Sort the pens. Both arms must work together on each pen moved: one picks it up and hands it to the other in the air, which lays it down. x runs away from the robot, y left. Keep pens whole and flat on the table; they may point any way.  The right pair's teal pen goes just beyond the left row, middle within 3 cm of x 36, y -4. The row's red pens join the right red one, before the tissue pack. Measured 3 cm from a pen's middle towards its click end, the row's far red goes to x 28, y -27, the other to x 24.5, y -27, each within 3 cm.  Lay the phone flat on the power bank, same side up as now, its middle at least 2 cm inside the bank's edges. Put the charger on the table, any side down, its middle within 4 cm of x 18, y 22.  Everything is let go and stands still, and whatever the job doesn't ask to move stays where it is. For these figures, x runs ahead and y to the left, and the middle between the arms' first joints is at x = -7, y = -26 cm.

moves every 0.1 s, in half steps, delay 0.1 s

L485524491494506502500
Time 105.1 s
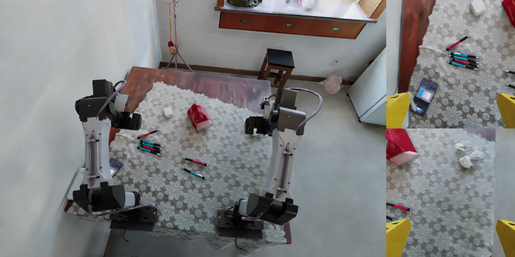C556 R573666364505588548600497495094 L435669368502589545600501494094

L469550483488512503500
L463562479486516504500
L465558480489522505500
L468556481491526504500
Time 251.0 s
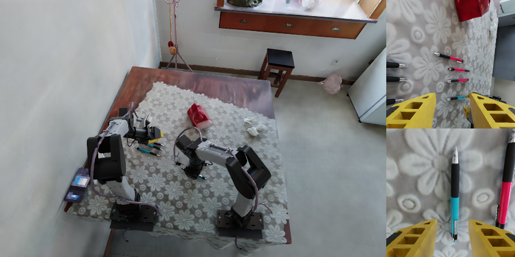C556 R508737345500600502541498591033 L466717380576561520563422499036

R508532499493502494500
R510534498493502494500
R508534499496500495500
R509532496496500495500
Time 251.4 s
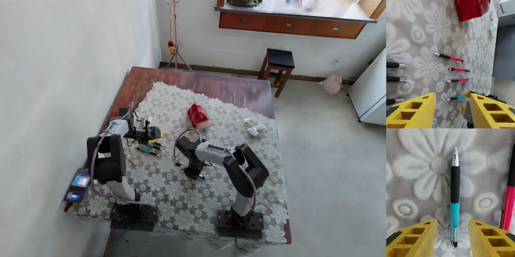C556 R508740345500600502541498591033 L466717380576561520563422499036

R509526496494500496500
R510520498493502494500
R508516499496500495500
R507514497496500495500
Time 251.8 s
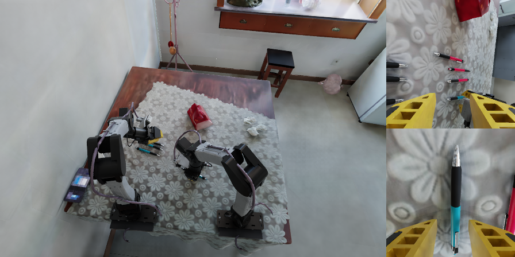C556 R508742345500600502541498591033 L466717380576561520563422499036

R508514499496500495500
R508514499496502495500
R508514499496502495500
R508514499496500495500
R508514499496500495500
R508514499496500495500
R508514499496502495500
R508514499496502495500
R508514499496502495500
R508514499496500495500
R508514499496500495500
R506510498
R504508498
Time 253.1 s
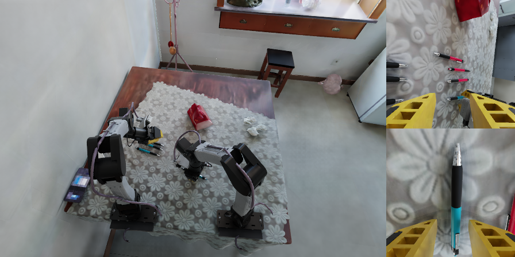C556 R508742345501600501541498591033 L466717380576561520563422499036

R504508500
R506508500
R504508500
R504508500
R504508500
R504508498
R504508498
R504508500
R506514500
R504520500
R506526498
R507524497
R507516497
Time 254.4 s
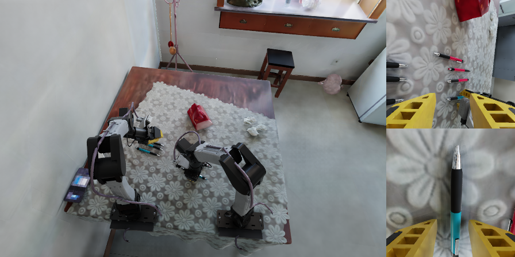C556 R508744345501600502541498591033 L466717380576561520563422499036

R506512498
R506510498
R506510498
R506510498
R506510498
R506510498
R506510500
R506510500
R506510498
R506510498
R506510498
R506510498
R506510498
R506510498
R506508498497500497467
R506508498497500497467
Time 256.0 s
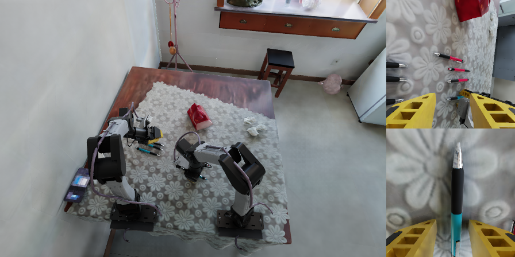C556 R508745345501600501541499591022 L466717380576561520563422499036

R507506501498500496489
R506504500498500496491
R506504500498500496491
R506504500498500496491
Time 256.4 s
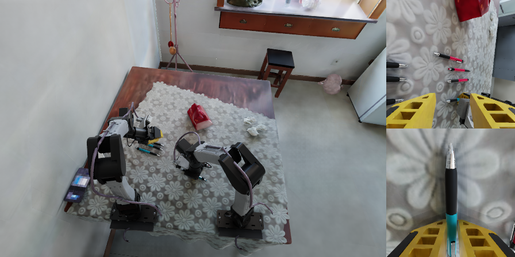C556 R508745345501600501541499591009 L466717380576561520563422499036

R506504500
R506504500
R506504500
R506504500
R506504500
R506504500
R506504500
R506504500
R499476509507500506491 L500502500500500500506
R492448517514500513491 L503502501500500500505
R487434521518500516491 L504504500
R485416521511510526491 L507504501
R487412516500520530491 L507506501
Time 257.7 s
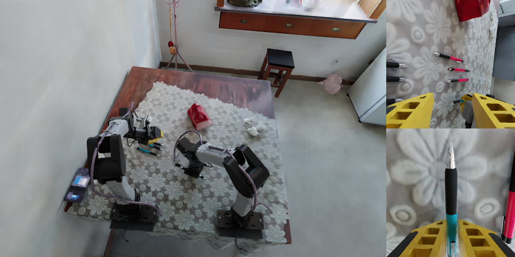C556 R507740346496600505541497591009 L466717380576561520563422499041

R476418525490528537491 L511508500
R455420537488530544491 L514510498500500500500
R442432542485532546491 L514514496
R437442542481532543491 L514516492
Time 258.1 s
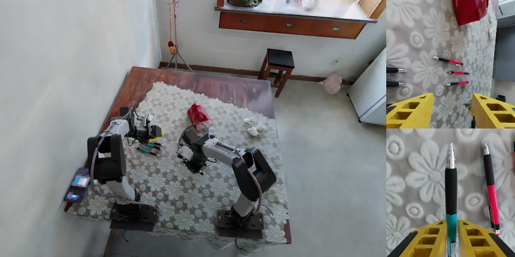C556 R506731350483599502553508584009 L467717382576561522563422498041

R434452543477532542491 L514518487495502498500
R434460545474532541491 L516520487
R433458548475532543491 L514522487
R430456551477532544491 L516522487
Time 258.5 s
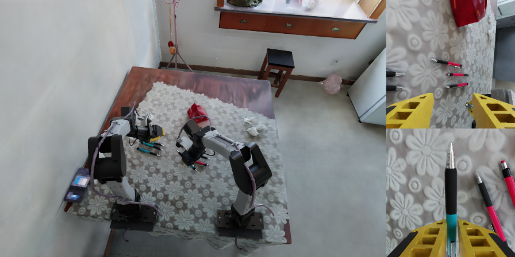C556 R497728356466594495564527572009 L468717382576560523562422497041

R430454551477532544491 L516524487495500498500
R432454550477532542491 L516524487
R436456549475532543491 L515524485493500499500
R441460546477532542491 L516522487493500499500
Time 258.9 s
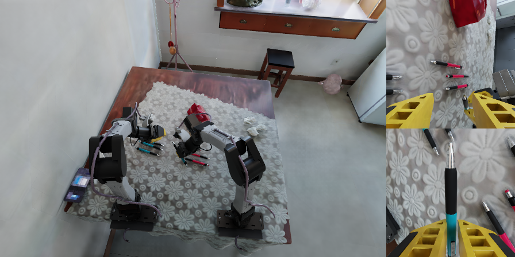C556 R488725364449585493568546557009 L470718383577560523562422496041

R457464531481524532491 L513520486
R463470526480522530491 L512520486494500500500
R465476526480522530491 L512522486
R472482525481520527491 L510520487
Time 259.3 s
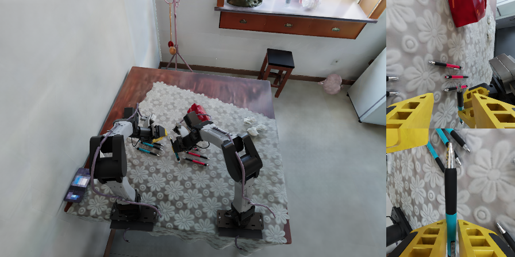C556 R482723370435576494567560544009 L471718383577559523562421496041

R482494510481516523491 L509522485
R491504499482512519491 L507522486
R496510495481512517491 L507522486
R497510499483510516491 L507522486
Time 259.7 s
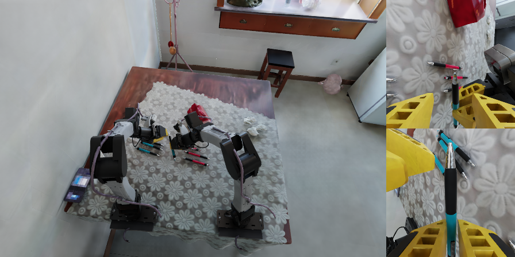C556 R478724373427568497563569535009 L472718383577559523562421496041

R497508499485510515491 L507522486
R497508499487510514491 L507522486
R498502496487506510491 L507522486
R501498497490504507491 L505522487
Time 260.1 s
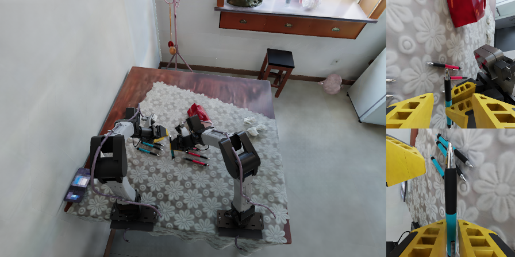C556 R478726373423564498561574528009 L472719383577559523561421496041

R502492499493502505491 L505522485
R502492499496500506491 L505522485
R502492499 L505522485
R501490502 L503520488
